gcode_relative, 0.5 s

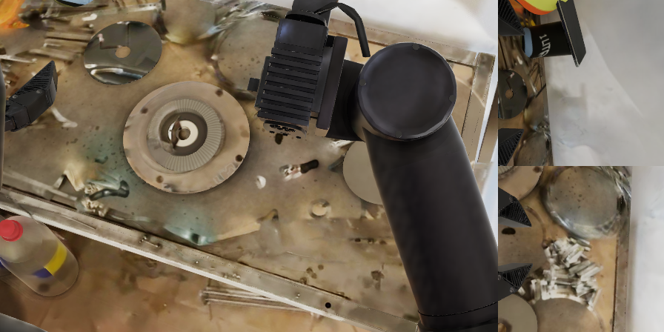R 437 -93 55, 38 6 -92, 8 -100 -3, 45. L 372 232 143, 95 -13 -28, -14 -99 -2, 103. Camera 66 -184 700, 38 18 -91, 32 -94 -5

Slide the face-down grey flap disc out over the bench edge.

T1 G91 G1 X29.7 Y-94.5 Z-11.6 A-1.4 B4.9 C-10.0 S22.8
